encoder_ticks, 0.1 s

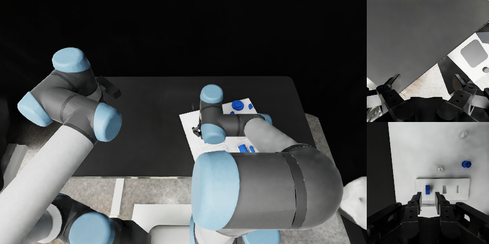R joints -181 -87 131 -133 -90 -16, 408 -121 74, 0 -1 -100, 27 -96 1, 23. L joints -204 -116 117 -89 -90 17, 326 253 288, -4 2 -100, -66 -75 1, 85. Camera -81 -32 942, 54 1 -84, 0 -100 -1
-8,1055,3533,531,1022,1861,23,-272,732,3380,1037,1025,2246,85

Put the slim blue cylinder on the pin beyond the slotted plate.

-55,1113,3482,525,1022,1815,24,-272,732,3380,1037,1025,2246,85
